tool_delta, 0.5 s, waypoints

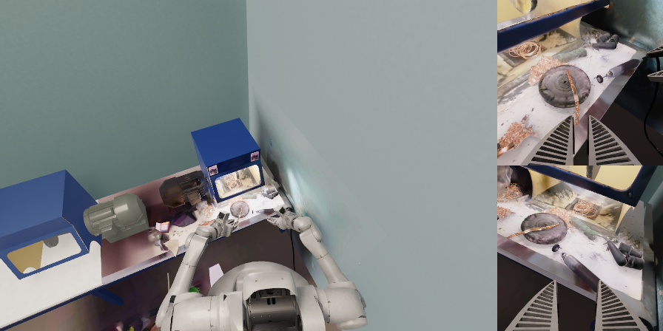R 108 1263 693, -43 69 58, 67 -18 72, 59. L -109 1267 649, 37 72 58, 88 -8 -47, 20. Camera 1322, -2 76 65, 100 2 0

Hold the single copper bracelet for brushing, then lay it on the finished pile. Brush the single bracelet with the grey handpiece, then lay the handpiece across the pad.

R511510518505499499501 L502497499500500500499
